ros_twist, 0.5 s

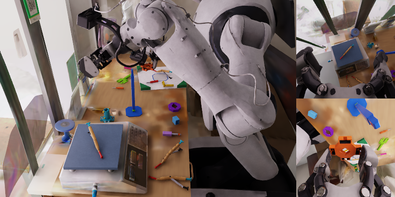R 320 -43 264, 0 -1 -100, 89 -45 1, 66. L 455 348 478, 78 -20 -60, -25 -97 0, 120. Camera 245 1013 825, 6 -81 -58, -100 -7 0

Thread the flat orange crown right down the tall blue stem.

right_twist: {linear: {x: 0.080, y: 0.029, z: 0.010}, angular: {x: 0.00, y: -0.01, z: -0.13}}
right_gripper: {position: 0.052}
left_twist: {linear: {x: 0.000, y: 0.000, z: 0.000}, angular: {x: 0.00, y: 0.00, z: 0.00}}
left_gripper: {position: 0.120}
